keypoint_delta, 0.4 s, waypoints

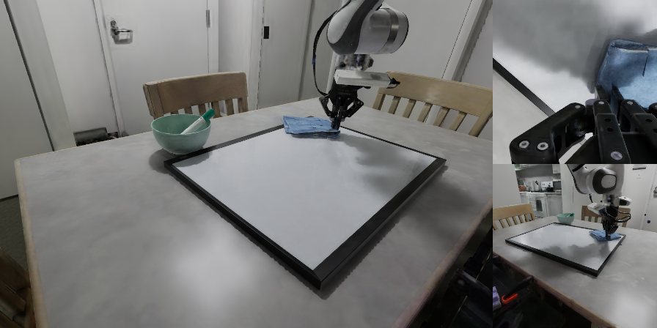R 291 283 800, -1 100 1, -100 -1 2, 9. Camera 319, 2 48 88, 100 -5 0

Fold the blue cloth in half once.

R498470501495500499513500497
